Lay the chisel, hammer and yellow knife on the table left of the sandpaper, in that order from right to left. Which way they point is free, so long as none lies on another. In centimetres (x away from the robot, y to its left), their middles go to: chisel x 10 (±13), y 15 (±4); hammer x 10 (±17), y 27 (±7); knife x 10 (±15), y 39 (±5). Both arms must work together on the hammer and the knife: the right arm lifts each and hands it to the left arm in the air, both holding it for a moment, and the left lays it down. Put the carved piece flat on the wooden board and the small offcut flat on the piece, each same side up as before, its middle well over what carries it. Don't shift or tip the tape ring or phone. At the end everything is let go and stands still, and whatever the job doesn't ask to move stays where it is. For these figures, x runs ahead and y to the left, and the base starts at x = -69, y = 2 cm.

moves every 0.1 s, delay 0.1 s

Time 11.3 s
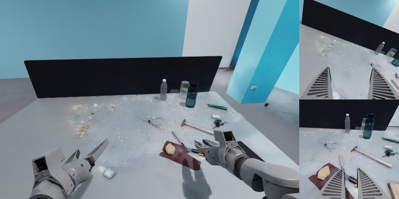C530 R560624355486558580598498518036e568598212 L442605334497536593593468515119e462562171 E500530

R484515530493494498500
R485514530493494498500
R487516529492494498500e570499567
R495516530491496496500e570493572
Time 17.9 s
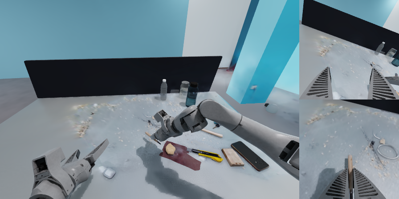C530 R500638375456579543571501570012e598582292 L442605334497536593593468515119e462562171 E500530

R476498503502495500490
R473507499500494500490
R472507498500493501490e491496511
R477505500501495501490e494494510
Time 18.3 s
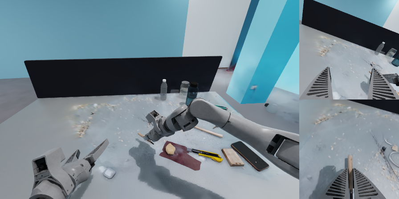C530 R490640374452578540565501576012e594581296 L442605334497536593593468515119e462562171 E500530

R488499504
R494502504
R497508502501499500490
R497511500
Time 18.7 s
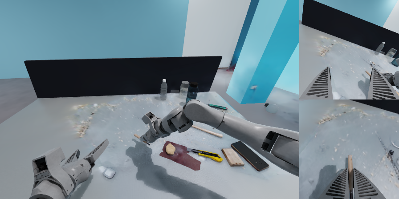C530 R486642375451577540563500578012e593581298 L442605334497536593593468515119e462562171 E500530

R498510500
R498508500
R498505500
R499505500e501497502
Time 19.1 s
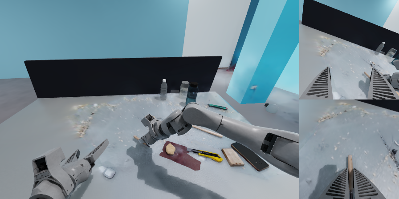C530 R486645375451577540563500578012e593581297 L442605334497536593593468515119e462562171 E500530

R499506500e502498502
R501503503
R501504503
R501503502
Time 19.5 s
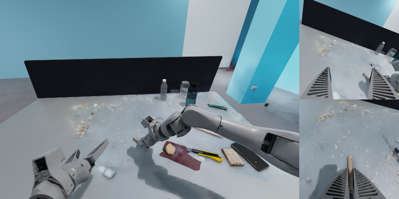C530 R485647374451577540563500578012e593581297 L442605334497536593593468515119e462563171 E500530

hold
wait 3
R500500501500500500526 L508502506500507504500
R500500500500499500526 L516504511500514509500
R505486497500499500521 L520503514500516510500e448521512
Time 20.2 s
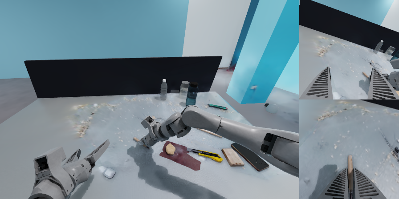C530 R485648374450578539562500578033e594580297 L444607336504536593596474507119e456565173 E500530

R510471496500500500505 L519502514500515509500e446518515
R510474498 L515502511500511507500
R519482501 L513501509501510506500
R528482504500499499500 L513502509501511506500
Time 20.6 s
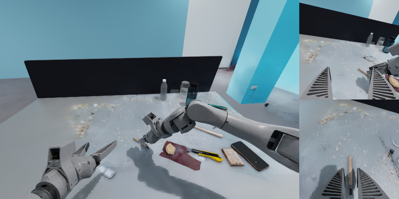C530 R489639372450577539562501578036e598578297 L450607340516537591598484490119e440572177 E500530

R534480506 L513503510500511507500
R523487505 L508502507500507505500
R524495506500499499500 L507501507500507504460
R530497508 L509503508500509506460
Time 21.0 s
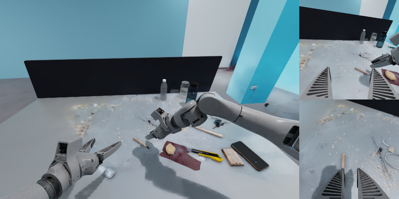C530 R500635374450578538561501579036e605573296 L454609343524539589597491478098e431575183 E500530

R537496513500499499500 L512502510500510507460
R526496510 L508501507500507505475
R527497511500499500508 L508501507501508505484e476501516
R532498510500499500508 L510502508500510506500e471500521
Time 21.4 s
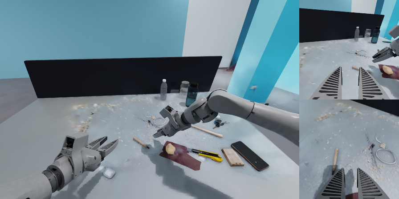C530 R511634378450579536559501581040e612568294 L458610345531542585594498467048e422578189 E500530

R539498512500499499505 L512501509500511507500
R526499508 L508501507501507505500
R526498509 L508501507501507504500
R531499509499499499500 L511502508500509505500
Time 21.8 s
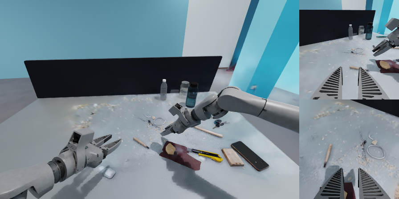C530 R523634382450579535558500581043e617563291 L462611348538544581589504455048e413578197 E500530

R537499511 L511502510500510507500
R525497509 L507501508500507505500
R526498509500499500500 L507501508501508505500
R531499509 L510502508500510506500
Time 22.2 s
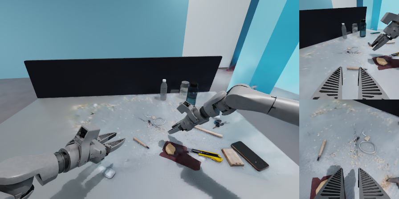C530 R534634385450580534557501582043e621560289 L466612351545547576583510445048e405578206 E500530

R537498512500499499500 L511501510501510507500
R525498508 L507500508501507505500
R525497509 L507500508500507505500
R531498509500499500500e502500497 L510501509500509506500
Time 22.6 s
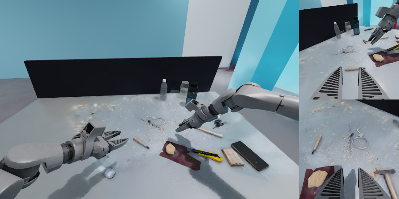C530 R546634389450580533556500583043e623558287 L470613354550551570575516435048e398576216 E500530

R537498511500499499500e501501497 L510501510501510507500
R523501505 L506500507501507505500
R523500506499499500500 L507499508501507505500
R530498509 L510501509500510506500
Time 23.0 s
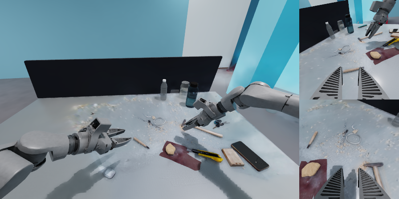C530 R557634392450581532554500584043e624557287 L474614356554555564565521427048e393573227 E500530

R536498511500499500500 L509500512501511507500
R525498508 L505498510502507505500
R524501509500499499500 L506498509502507505500
R529505509 L510501509500509506500
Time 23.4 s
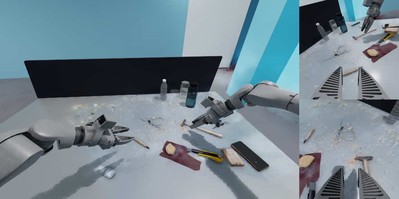C530 R569634396451581531553500585043e623557288 L478616358557559556553525419048e389568238 E500530

R532506511500499500500 L509498513501510507500
R521503508e493507507 L504495512502507505500
R519508507500499500500e490509509 L505496511502507505500
R521518505 L508500510501509506500
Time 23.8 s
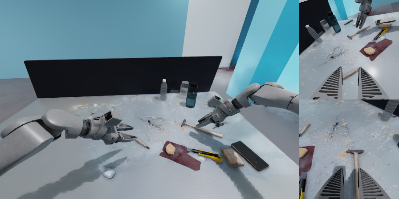C530 R580636400451582530552499586043e621558290 L482617361559564549541528413048e386563249 E500530

R523519506499499500500 L506496513502508506500
R517515505 L504494513502506505500
R507505505 L508496513502509506500
L510497514502511507500
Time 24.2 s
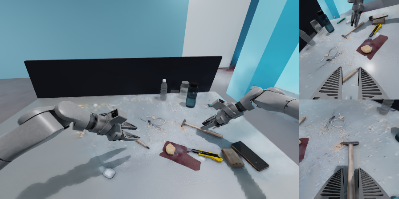C530 R588642402451582529551500586043e617561293 L486619363560569540527530409048e386559259 E500530

R498499500 L507492517503510507500
L503491514503505504500
L503492512502504502500
L506498507501505503500
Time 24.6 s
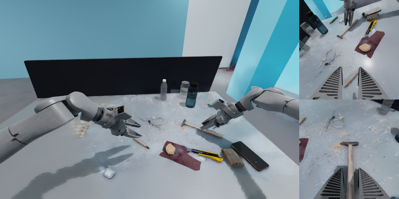C530 R588642402451582529551500586043e617561294 L488619366559573535515532407048e387556269 E500530

L506496509501505503500
L505495508501504502500
L504495508502504502500
Re501495502 L504497506501504503500
